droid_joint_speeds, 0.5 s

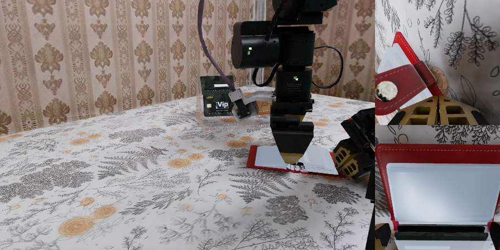R joints 56 131 105 -65 0 24, 242 55 30, -2 -2 -100, 53 -85 1, 93. L joints -79 95 36 -11 -35 34, 152 37 13, 62 -16 -77, -74 22 -64, 0. Camera -8 536 228, 69 -65 -30, -69 -73 0

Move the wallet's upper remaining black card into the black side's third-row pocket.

[-0.01, 0.00, -0.01, 0.00, 0.00, -0.01, 0.00, 0.00, 0.00, 0.00, 0.00, 0.00, 0.00, 1.00]
